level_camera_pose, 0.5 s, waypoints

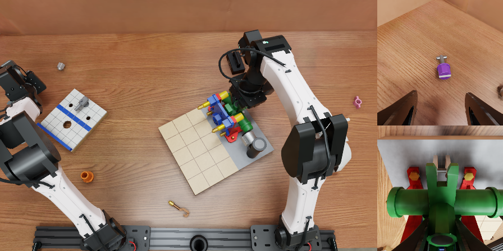R 150 754 355, -19 98 -12, 49 -1 -87, 26. L -561 822 477, -44 59 68, 78 -12 61, 49. Camera 888, 0 93 36, 100 0 0
R537688339481598488549499413026 L360705369456559568578488561049

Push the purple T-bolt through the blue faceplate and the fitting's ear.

R537688339480597489549500413000 L360705369456558568578488561048
